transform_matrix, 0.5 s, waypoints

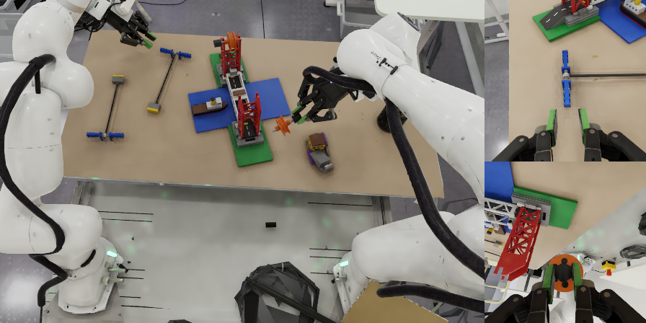R 341 -180 202, -17 54 -82, -86 -49 -14, 20. L 717 304 58, -16 -75 -64, -98 21 0, 27. Camera -224 -27 1051, 44 0 -90, 4 -100 2
right matrix: 0.479 -0.861 -0.169 0.341 -0.685 -0.487 0.542 -0.180 -0.549 -0.144 -0.824 0.202; gripper: 0.020
left matrix: -0.133 -0.978 -0.158 0.717 -0.629 0.207 -0.749 0.304 0.766 0.000 -0.643 0.058; gripper: 0.027

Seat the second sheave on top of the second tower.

right matrix: 0.298 -0.933 -0.204 0.348 -0.651 -0.355 0.671 -0.119 -0.698 -0.067 -0.713 0.232; gripper: 0.000
left matrix: -0.132 -0.979 -0.157 0.717 -0.629 0.205 -0.750 0.304 0.766 0.000 -0.643 0.059
